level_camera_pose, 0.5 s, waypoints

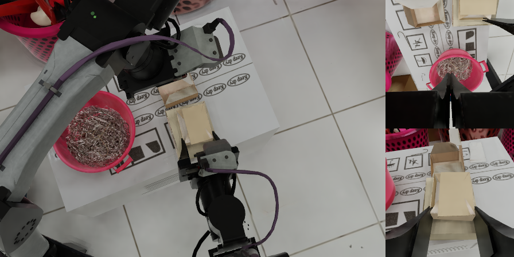R 11 893 179, -26 14 96, 97 4 25, 55. L -79 755 246, 25 96 6, 26 0 -97, 0. Camera 966, 0 98 22, 100 0 0
R503723295474514596597504525055 L480689311525596506526500403000

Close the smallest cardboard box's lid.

R503723295474514596597504526087 L480689311526596506526499404084
